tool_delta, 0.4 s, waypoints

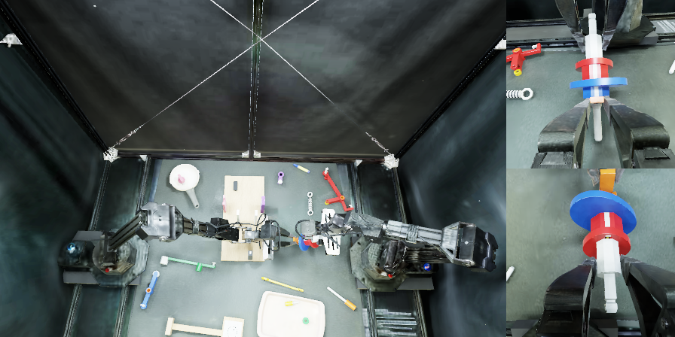R 260 1153 280, -25 97 0, 1 0 100, 22. L 172 1179 281, 97 23 -2, -2 1 -100, 13. Camera 1249, 2 90 43, 100 -2 0

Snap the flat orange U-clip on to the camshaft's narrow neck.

R485498527502496502478 L492499506499503500487
